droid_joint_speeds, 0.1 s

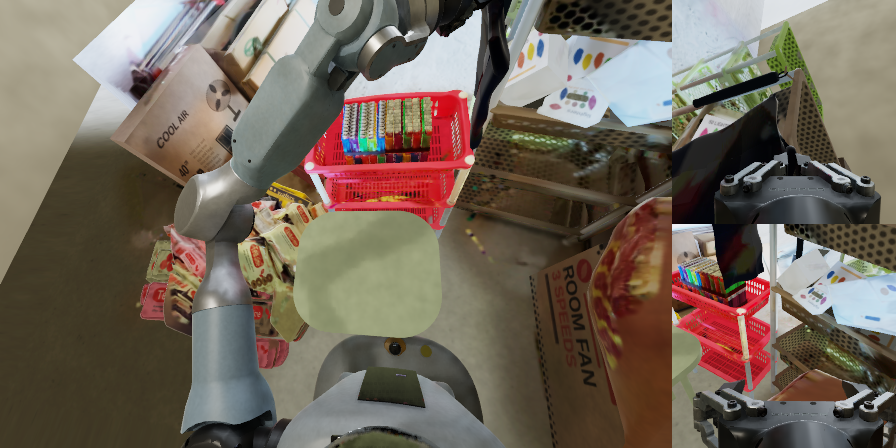R joints -141 33 137 91 47 -33 -80, 297 -574 864, 71 38 -59, 49 -87 3, 104. L joints 144 76 -152 -74 -157 4 -53, 689 -163 1014, 64 -69 -34, 1 -44 90, 9. Camera 163 -2 1330, 36 20 -91, 7 -98 -19

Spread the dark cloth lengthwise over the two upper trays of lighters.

[0.00, 0.00, 0.00, 0.00, 0.00, 0.00, 0.00, 0.00, -0.02, 0.05, 0.02, 0.15, 0.02, 0.08, 0.05, 1.00]
